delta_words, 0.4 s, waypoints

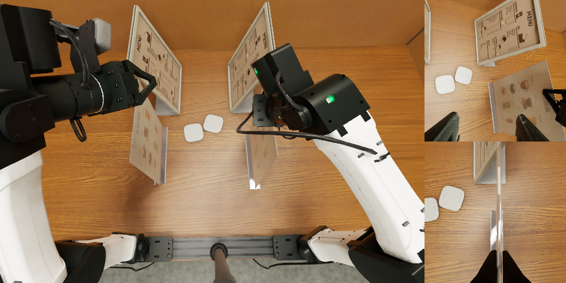R 134 499 258, 0 89 46, 100 -1 2, 3. L -128 360 237, 47 67 58, 85 -52 -9, 44. Camera 793, 0 94 34, 100 0 0

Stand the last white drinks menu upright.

R left 1 down 25 near 4 tipnear 4 close 3 L left 1 tipaway 0 open 1
